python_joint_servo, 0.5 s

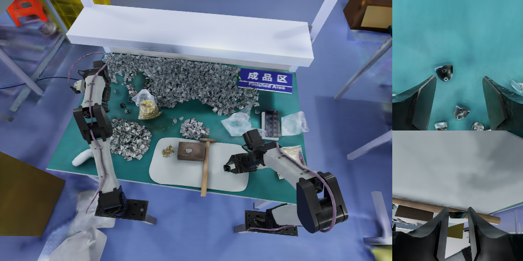R joints 23 85 43 -39 -16 98, 210 -135 39, 4 31 -95, -96 -25 -12, 27. L joints 18 149 139 -68 -31 -77, 497 526 37, 2 54 -84, 99 11 9, 66. Camera -86 0 929, 46 3 -89, 9 -100 1
right.servo_j([0.401, 1.481, 0.751, -0.680, -0.274, 1.716])
right.gripper.move(0.027)
left.servo_j([0.310, 2.602, 2.423, -1.183, -0.536, -1.343])
left.gripper.move(0.066)

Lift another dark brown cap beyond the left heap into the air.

right.servo_j([0.390, 1.469, 0.722, -0.687, -0.310, 1.702])
right.gripper.move(0.014)
left.servo_j([0.319, 2.616, 2.428, -1.219, -0.551, -1.330])
